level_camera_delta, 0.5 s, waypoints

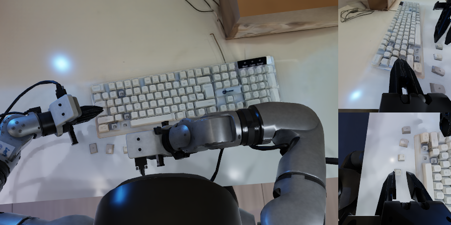R -53 666 43, -57 82 -9, -16 0 99, 24. L -163 660 129, 80 50 34, 38 2 -92, 0. Camera 689, 0 98 19, 100 0 0

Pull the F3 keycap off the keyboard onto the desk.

R481462584498500499495 L498508495496499502500
